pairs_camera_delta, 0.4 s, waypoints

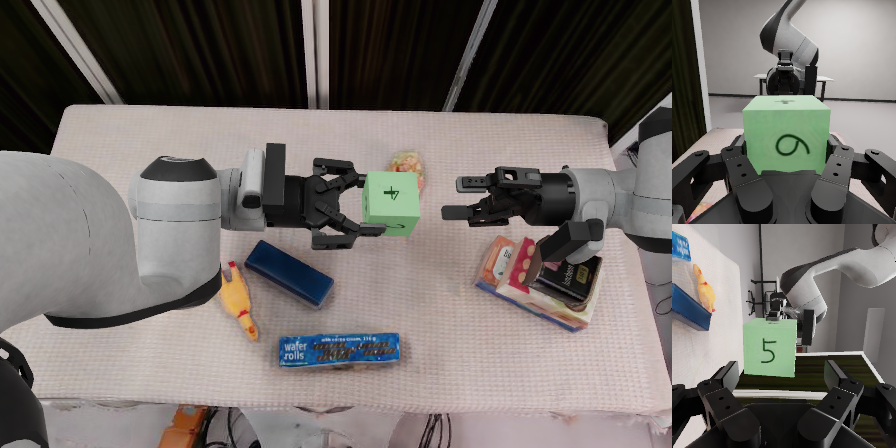R 166 -34 654, -100 0 0, 0 -38 -92, 85. L 57 -27 668, 100 4 9, 0 91 -42, 64. Camera 852, 2 -38 -93

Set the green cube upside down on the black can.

R: position x=-1 y=-8 z=+5 rotation rx=+0.4 ry=-1.4 rz=+0.0 grip=+1 | L: position x=+6 y=-15 z=-17 rotation rx=+2.6 ry=+4.2 rz=-1.8 grip=-40
